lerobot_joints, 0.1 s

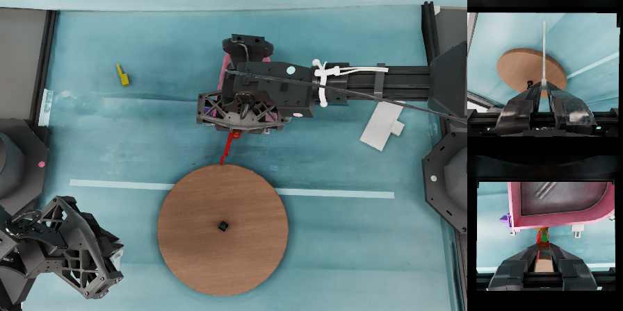R joints -9 30 -7 -2 67 84, 87 3 67, 4 2 -100, -5 -100 -2, 17. L joints -39 -17 40 21 52 88, -146 199 138, 4 -38 -93, 76 62 -22, 7. Camera -184 37 815, 27 -3 -96, 2 -100 4
{"right_j1.pos": -8.7, "right_j2.pos": 29.9, "right_j3.pos": -7.3, "right_j4.pos": -2.3, "right_j5.pos": 66.7, "right_j6.pos": 84.2, "right_grip.pos": 27, "left_j1.pos": -39.4, "left_j2.pos": -16.9, "left_j3.pos": 40.5, "left_j4.pos": 21.3, "left_j5.pos": 52.0, "left_j6.pos": 88.1, "left_grip.pos": 11}

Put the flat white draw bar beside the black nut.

{"right_j1.pos": -8.7, "right_j2.pos": 29.9, "right_j3.pos": -7.3, "right_j4.pos": -2.3, "right_j5.pos": 66.7, "right_j6.pos": 84.2, "right_grip.pos": 0, "left_j1.pos": -40.0, "left_j2.pos": -21.1, "left_j3.pos": 45.8, "left_j4.pos": 29.6, "left_j5.pos": 43.9, "left_j6.pos": 74.7, "left_grip.pos": 0}
